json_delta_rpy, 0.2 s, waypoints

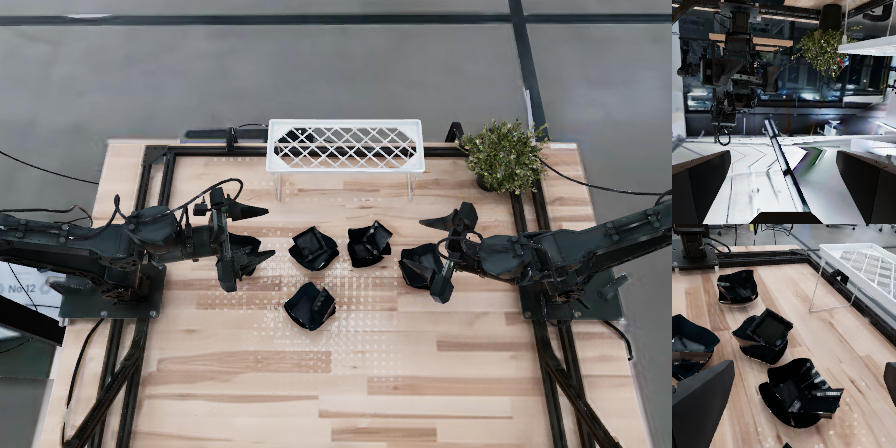R 41 -146 198, 40 84 -37, 91 -39 12, 80. L 38 136 258, 20 -98 -7, 98 21 -6, 80. Camera -303 10 1049, 41 0 -91, 0 -100 0

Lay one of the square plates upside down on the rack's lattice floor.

{"right": {"position": {"x": -8.0, "y": -38.0, "z": -24.2}, "rotation": {"roll": -0.9, "pitch": 5.8, "yaw": -5.2}}, "left": {"position": {"x": -0.1, "y": 0.0, "z": 0.0}, "rotation": {"roll": 0.0, "pitch": 0.0, "yaw": 0.1}}}
